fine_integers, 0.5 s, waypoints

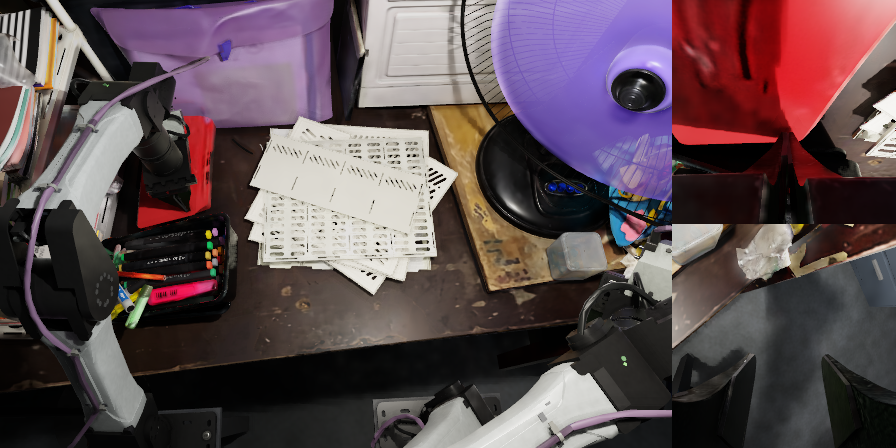R 101 -470 194, 35 -65 -68, -54 -73 42, 54. L 380 187 83, 2 -1 -100, 17 -98 2, 0. Camera 29 -64 821, 37 -2 -93, -5 -100 0
10069,-47032,19398,23684,-5602,7043,5432,38033,18650,8336,31150,2701,353,0

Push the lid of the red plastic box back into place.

10078,-47030,19394,23684,-5606,7061,5458,38261,18903,8433,31309,2641,504,0
